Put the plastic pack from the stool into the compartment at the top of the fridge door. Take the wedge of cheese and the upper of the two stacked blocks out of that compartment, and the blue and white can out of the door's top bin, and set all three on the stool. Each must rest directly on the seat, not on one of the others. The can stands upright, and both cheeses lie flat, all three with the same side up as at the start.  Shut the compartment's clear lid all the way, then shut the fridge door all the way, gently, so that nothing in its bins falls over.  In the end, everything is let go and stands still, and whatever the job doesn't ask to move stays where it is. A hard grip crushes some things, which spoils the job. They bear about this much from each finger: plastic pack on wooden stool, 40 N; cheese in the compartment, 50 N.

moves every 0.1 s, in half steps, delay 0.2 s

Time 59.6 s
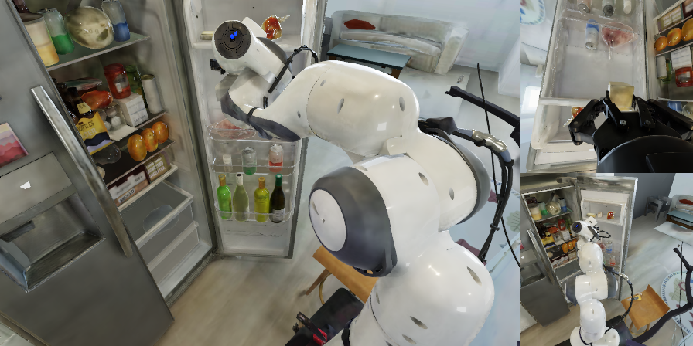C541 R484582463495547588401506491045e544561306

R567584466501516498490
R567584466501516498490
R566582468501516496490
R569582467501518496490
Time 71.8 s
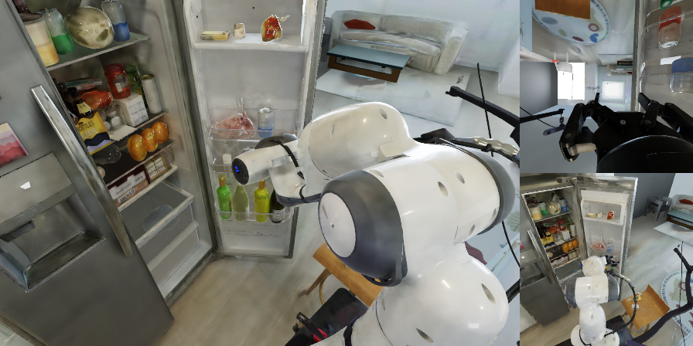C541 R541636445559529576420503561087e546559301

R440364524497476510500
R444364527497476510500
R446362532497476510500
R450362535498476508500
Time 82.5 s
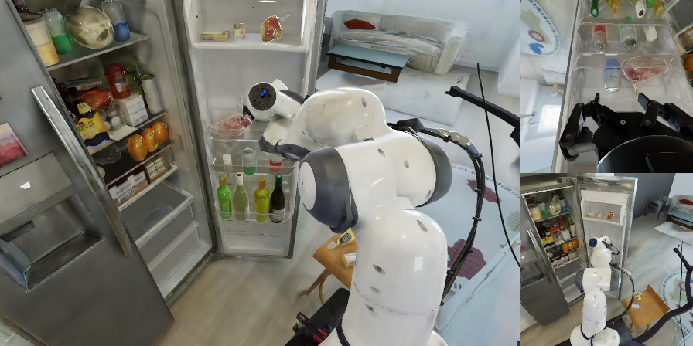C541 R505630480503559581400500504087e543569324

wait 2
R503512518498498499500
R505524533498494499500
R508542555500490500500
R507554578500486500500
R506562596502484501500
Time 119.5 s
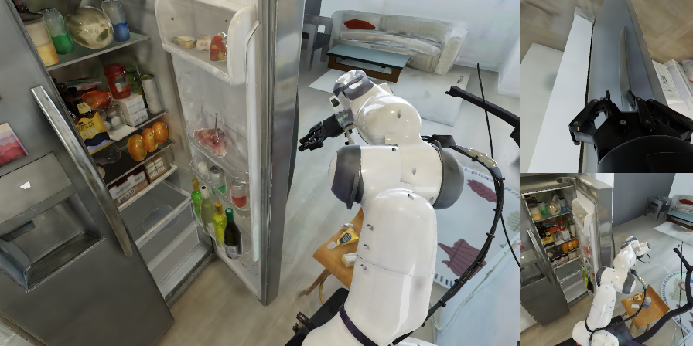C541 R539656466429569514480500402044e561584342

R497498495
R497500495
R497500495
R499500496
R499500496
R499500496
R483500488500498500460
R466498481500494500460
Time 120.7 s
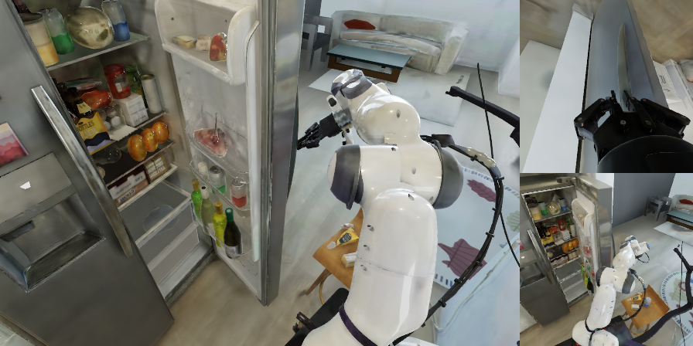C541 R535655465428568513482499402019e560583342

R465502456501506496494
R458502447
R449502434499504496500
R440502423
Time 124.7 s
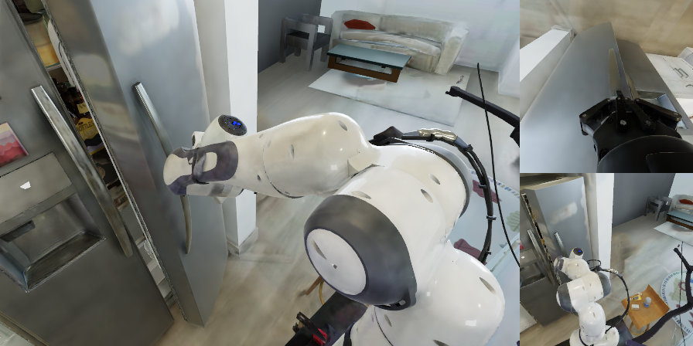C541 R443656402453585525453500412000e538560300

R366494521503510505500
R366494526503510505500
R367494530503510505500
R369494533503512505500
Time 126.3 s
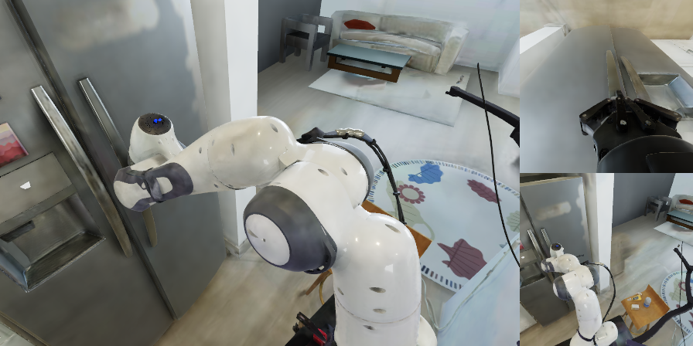C541 R406656405457586529442499418000e521570315

R458494527504506501500
R463494526506504502500
R465494525506504502500
R470494524506504502500
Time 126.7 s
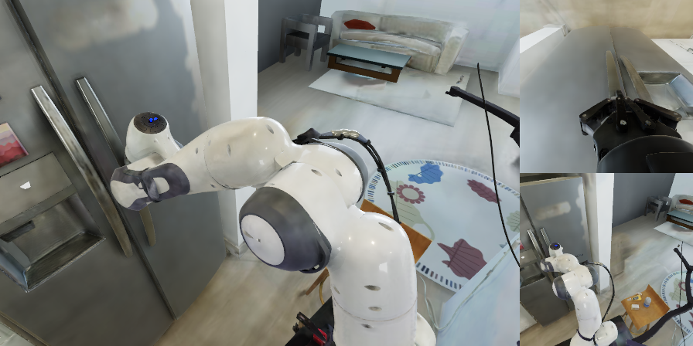C541 R404656406458586529441499419000e519571316

R472496523
R474496523
R476494522
R481496521
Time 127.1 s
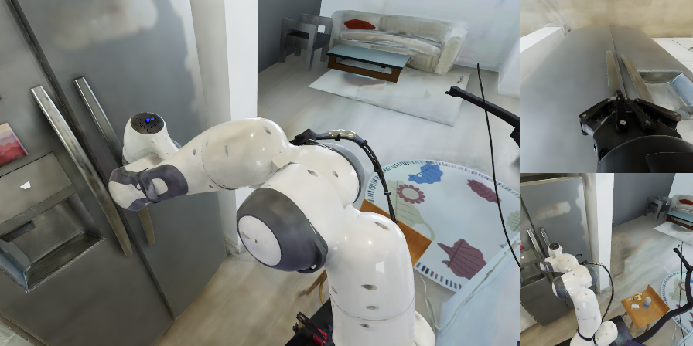C541 R403656406458586530441499419000e518572316

R483494520
R483494520
R483494520
R483494520
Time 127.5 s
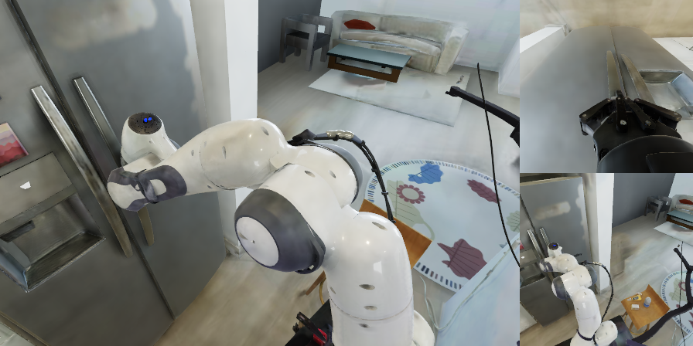C541 R402656406459586530441500420000e518572316

R483494520
R483494520
R483494520
R483494520
R483494520
R499488510503500503540
R515480498503500503540
R535472481503500503540
R547466464503500505540
R552468460503500503540
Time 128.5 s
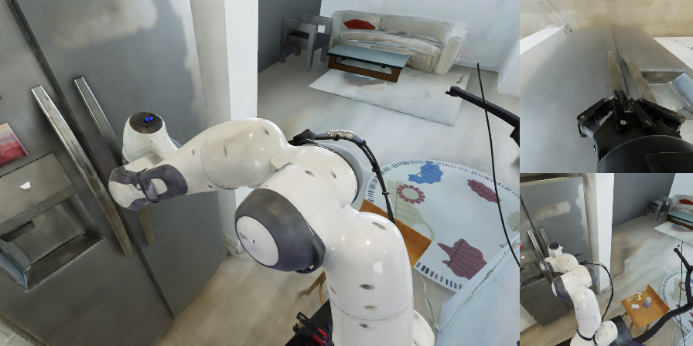C541 R403656407459586531440500420015e518572316

R560470454501500502540
R562476456499500502540
R559480458499500502540
R555484463501498502534
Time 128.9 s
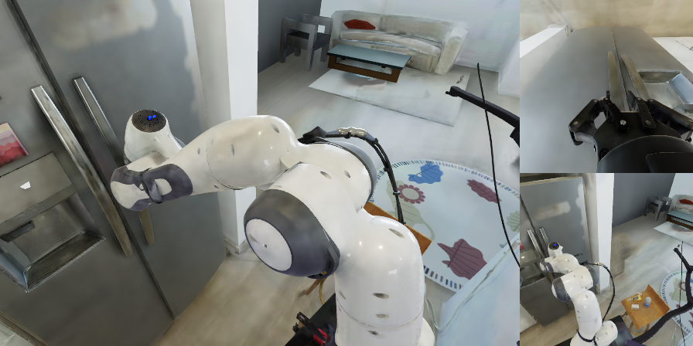C541 R407652404459585532440501420049e522569312

R548486467501498502525
R540490473501498502516
R535490473501496502508
R535490475
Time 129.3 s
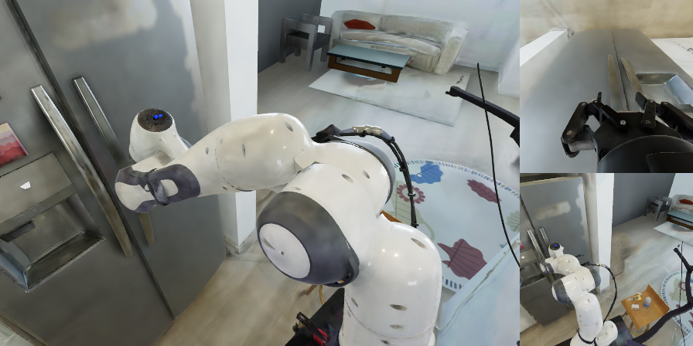C541 R411650401459586532439500421083e525566309

R535490475
R535490475
R532490476
R527492479
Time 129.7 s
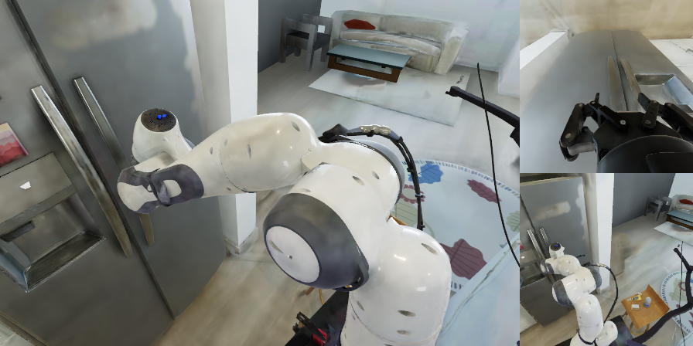C541 R414649399459586531439500421087e527565307

R522494482
R519494485
R517496484
R517496486
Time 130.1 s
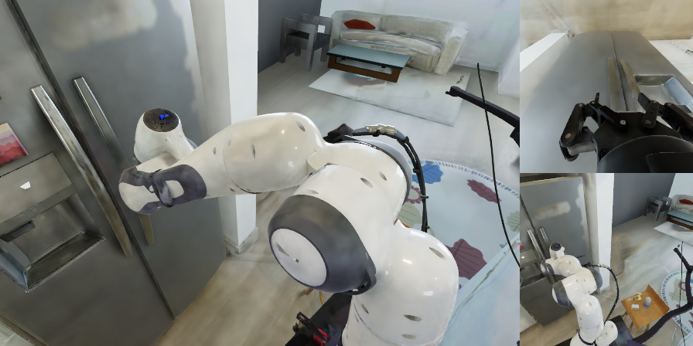C541 R415649398459586531439500420087e529564305

R512498489
R506498494
hold
hold
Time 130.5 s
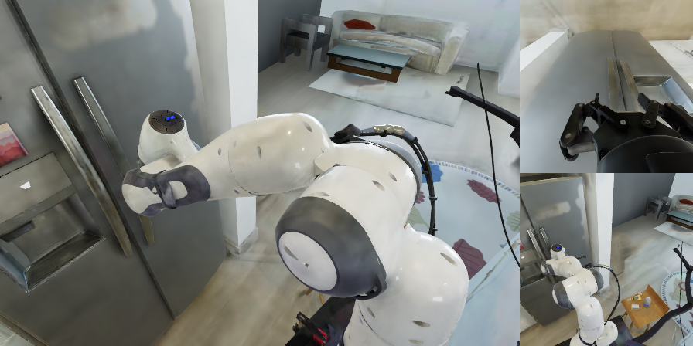C541 R417648397458585532440500420087e530563304

R497502503
R497502503
R497502503
R497502503
R497502503
R497502503
R497502503
R497502503
R495502503
R495502503
R497500503
R497500503
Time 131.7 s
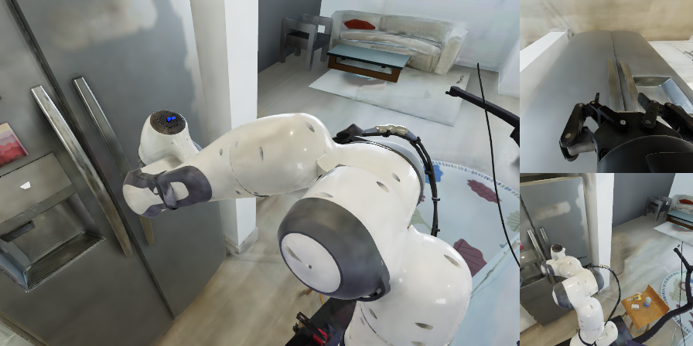C541 R418648396458585531441500420087e531562303

R497498503
R497498503
R498498501
hold
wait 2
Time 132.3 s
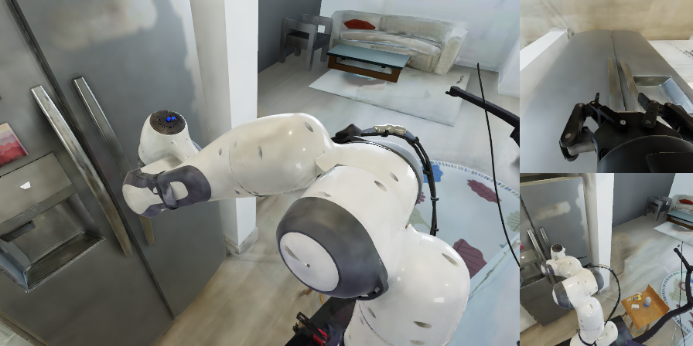C541 R417648397458585532441500420087e531563304

done
